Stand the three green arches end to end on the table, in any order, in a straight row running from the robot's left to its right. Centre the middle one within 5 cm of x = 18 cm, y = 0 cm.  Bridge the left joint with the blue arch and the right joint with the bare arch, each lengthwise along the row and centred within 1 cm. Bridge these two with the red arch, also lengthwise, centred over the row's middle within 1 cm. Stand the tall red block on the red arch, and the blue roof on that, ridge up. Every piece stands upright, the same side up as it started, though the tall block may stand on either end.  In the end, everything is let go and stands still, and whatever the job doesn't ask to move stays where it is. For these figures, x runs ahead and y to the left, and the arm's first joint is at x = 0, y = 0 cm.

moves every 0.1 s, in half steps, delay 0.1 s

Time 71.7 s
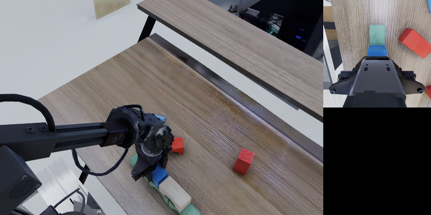C552 R499640313499600498429498429029

hold
hold
R500500500500502500528
R500500500500502500528
R500500500500500500522
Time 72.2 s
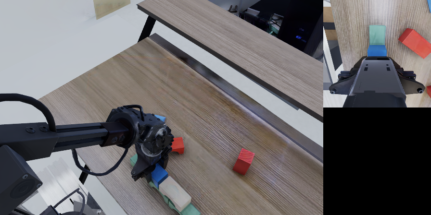C552 R498640313499600498429498430043

R500500500500500500505
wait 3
R500480502
R503458504502500500500
R507452513504484497500
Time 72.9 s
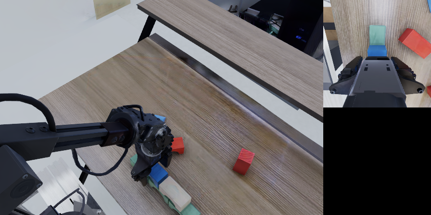C552 R498639313499600497429497430055

R516452525505468497500
R514468526502462500500
R516478527502464500500
R514484526500462500500
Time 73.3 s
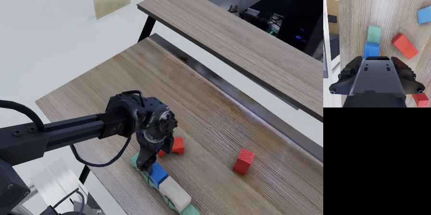C552 R500632317501600499443500418055

R514488526498462500500
R514492526498462500500
R515494523498462500500
R513494524498462500500
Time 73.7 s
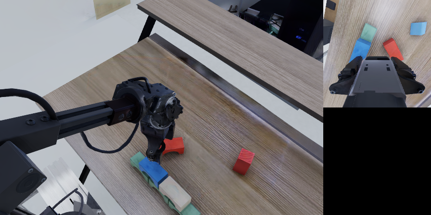C552 R503630323501600500468500405055

R514494526498462500500
R516498527500462498500
R518502529502462498500
R518512527502464500500
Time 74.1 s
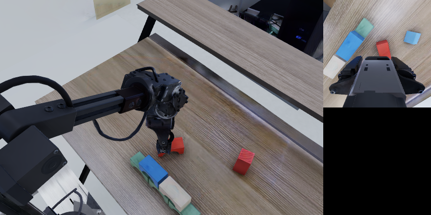C552 R505630328501600500494500400055

R515520523500468498500
R509516514498480498500
R506512509500488500500
R505514505500490500500
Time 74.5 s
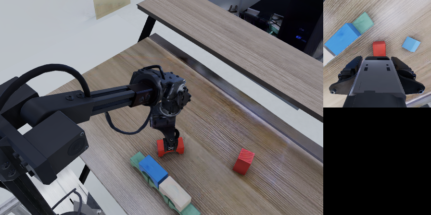C552 R506633331500600498512498401055

R507514505500494498500
R505512503500494498500
R504508501
R504508501
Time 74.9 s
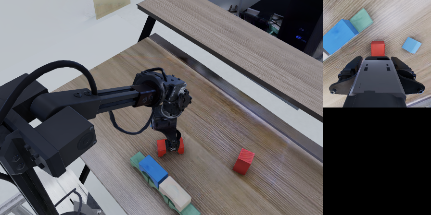C552 R507636332500600498515498401055

R504510501
R502514500500494498500
R502508500
hold
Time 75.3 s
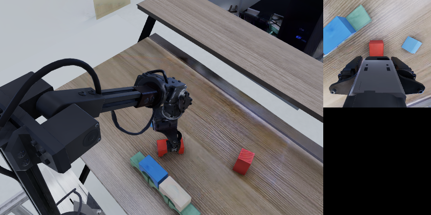C552 R507638332501600499516499401055

hold
hold
hold
R500516500
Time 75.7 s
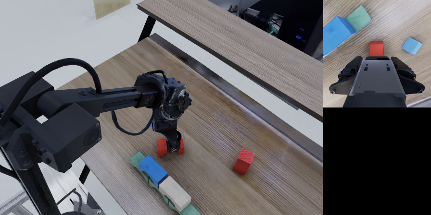C552 R507638332501600499516499401055

R500532500
R499538494
R499534496
R499526496
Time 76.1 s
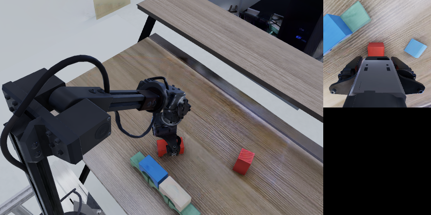C552 R507644333501600500517500401055

R499520496
R502510498498500500460
R502504498498500500460
R502500498500500500460
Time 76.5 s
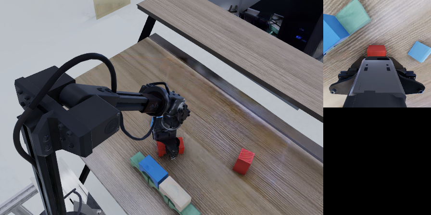C552 R507647332501600499517499401035

R502498500500500500472
R502500500500500500472
R502498500500500500472
R502478502
R503458504502500500490
R503448504
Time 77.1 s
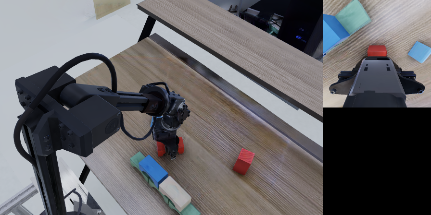C552 R507647332500600498517498402029

R506440507
R505460505
R505482505
R502492502
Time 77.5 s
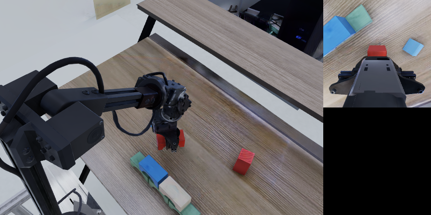C552 R507640332501600499518499402029

R502492502
R502492502
R502492502
R502494502
R502496502
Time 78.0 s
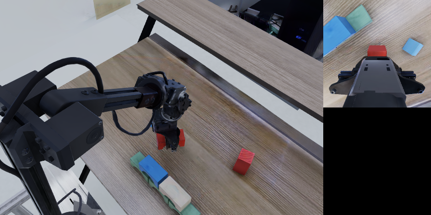C552 R507639332501600499518499402029

hold
hold
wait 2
R502482489500510500490
R504462481500520500490
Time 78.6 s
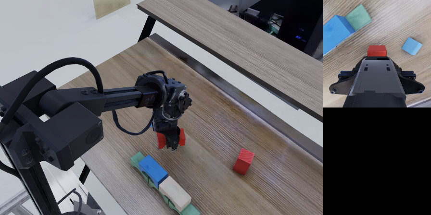C552 R507638332500600499518499402029

R501462473502530498490
R497472466500538500490
R494484462498540502490
R492492461498540502490
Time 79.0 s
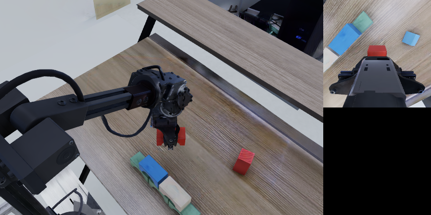C552 R507631328501600500498500400029

R492494461500540502490
R492496461500540502490
R492498461498540502490
R490498463498540502490
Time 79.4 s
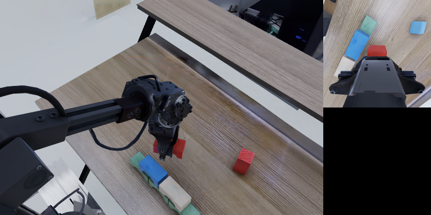C552 R506629321501600500472500404029

R492500463498540502490
R492500461498540502490
R492504461498538502490
R491506465498534502490
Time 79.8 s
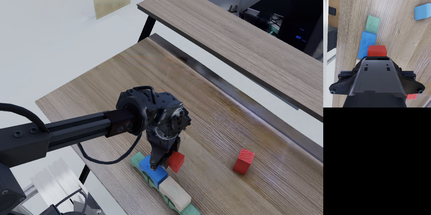C552 R505628315501600500447500415029

R493506475498526502490
R496510480498520502490
R496516482498518502490
R497516484498518502490
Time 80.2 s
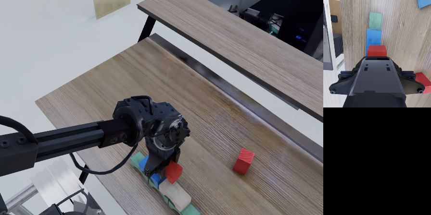C552 R504629310499600499435499424029

R497516486500518502490
R498512488500512502490
R501512494502508498490
R502514500505506495490
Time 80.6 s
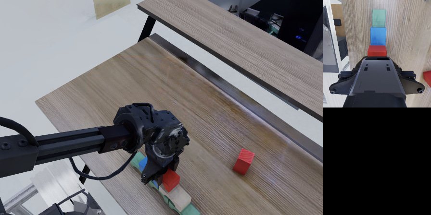C552 R504631308497600497430496429029

R500512500504504497490
R498508498
R500504498
R500504498
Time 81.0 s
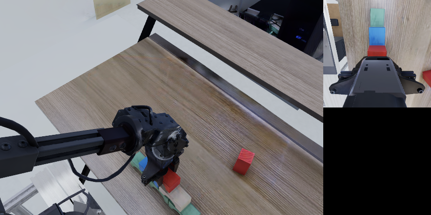C552 R504632308499600499429498429029

R500506498
R500506498
R498504498
hold
hold
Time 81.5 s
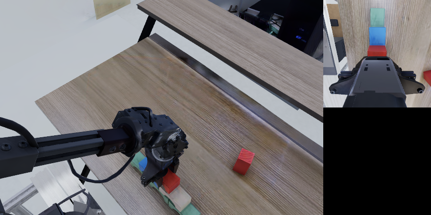C552 R504632307499600499429499430029

hold
R500500500500502500528
R500500500500500500528
R500500500500500500522
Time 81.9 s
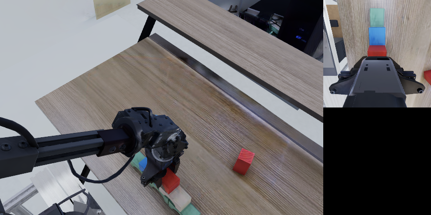C552 R504632307499600499428499431043

R500500500500500500505
hold
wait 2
R500482500
R500466502
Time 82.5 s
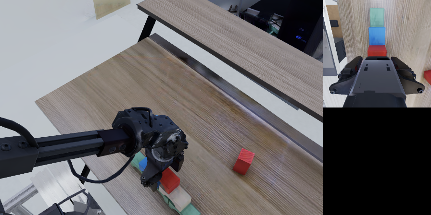C552 R504632307500600499428499431055

R507442503500496500500
R511422506500494500500
R533428511502492498500
R550442514502488498500
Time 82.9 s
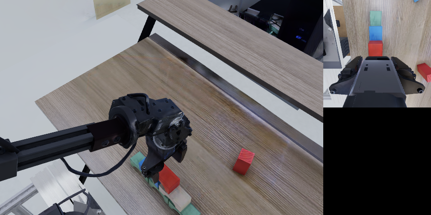C552 R505621308500600500429500430055

R558464514498488500500
R562480514496488501500
R562494514496488503500
R564498513496488501500
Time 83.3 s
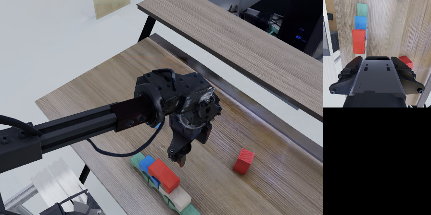C552 R517613312503600502435503424055

R566502513495488503500
R564506515495488503500
R564512513496486503500
R564514513495486503500
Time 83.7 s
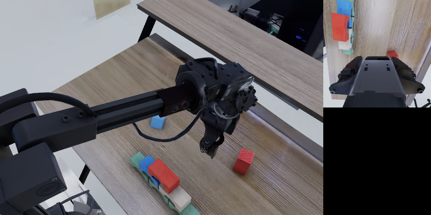C552 R530613316503600502441503419055

R564522511495488503500
R560530512494488501500
R553540507494490501500
R544542507496490501500
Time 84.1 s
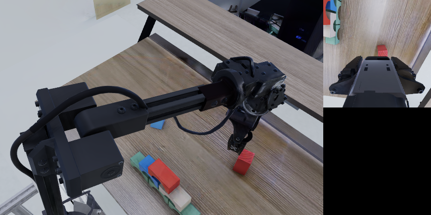C552 R541617320502600501448502415055

R527530503496492503500
R520528500496494501500
R519530502
R516528501
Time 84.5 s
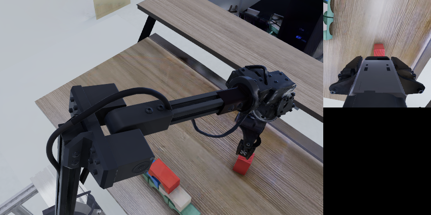C552 R546623321499600500451499413055

R510524498
R507520496
R505520497496496501500
R503522495496496501500
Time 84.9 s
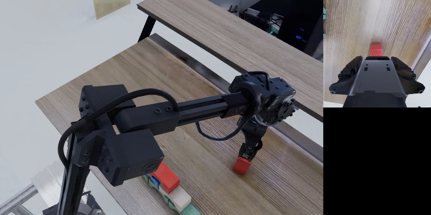C552 R547626321500600500451500413055

R503516495496496501500
R501516496496496501500
R501520496
R501522496
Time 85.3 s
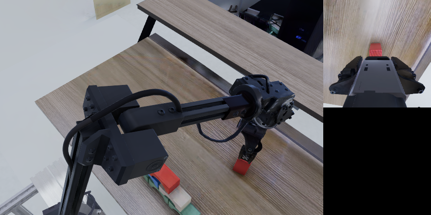C552 R548628321501600500451501413055

R501516496
R501508496
R501506496
R501506496
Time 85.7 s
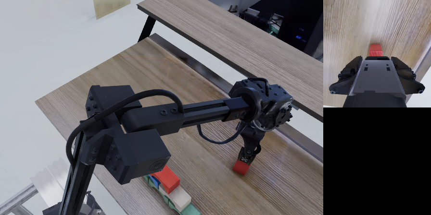C552 R548630321500600500451500413055

R501506496
R499506496
R499504496
R500504498
hold
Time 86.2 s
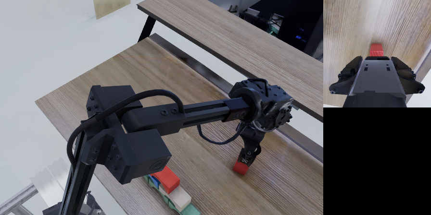C552 R548631321500600499452499412055

hold
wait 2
R500516498
R500536498
R498542498
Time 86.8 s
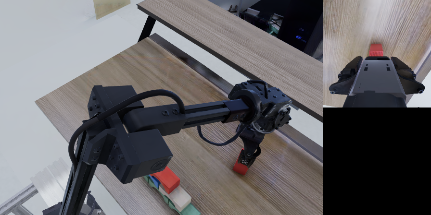C552 R548633321501600499452500412055

R498538498
R498528498
R498520498
R500510500500500502460
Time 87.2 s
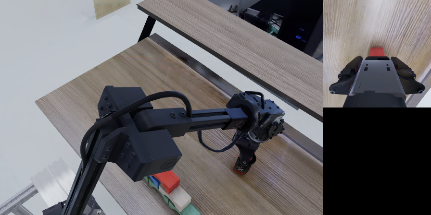C552 R548640321500600499452499412055

R500504500500500502460
R500500500500500500460
R500500500500500500473
R500498502500500500473
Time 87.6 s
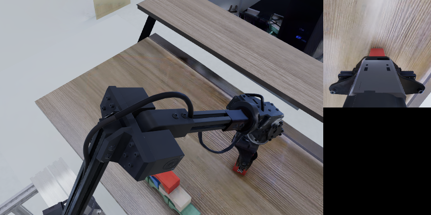C552 R548641321500600498453499412028

R500498502500500500473
R502476502
R504454501502500498490
R505444503
R505438503
R505454503
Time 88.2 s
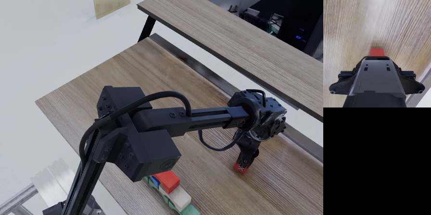C552 R548637320499600498453498412028

R503478504
R500490502
R502488500
R500490502
R500490502
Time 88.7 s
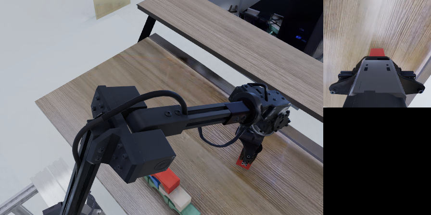C552 R548634321500600499453499412028

R500492502
R502494500
R500496502
hold
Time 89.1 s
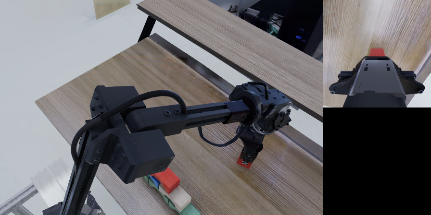C552 R548633321500600499453499412028

hold
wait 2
R479494498500504500490
R459488500500506498490
R448480495500508498490
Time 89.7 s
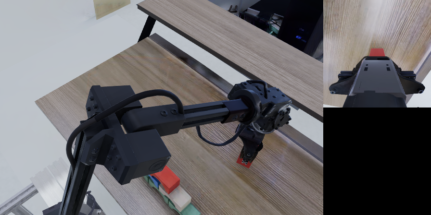C552 R547631320501600499452499412028

R442478488500510500490
R438474488500510500490
R436474489500510500490
R436476489500510500490
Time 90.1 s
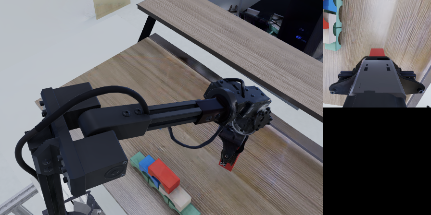C552 R536626316500600498444499417028

R436476489502510502490
R439474490502510502490
R436474489500510502490
R434476487500508502490
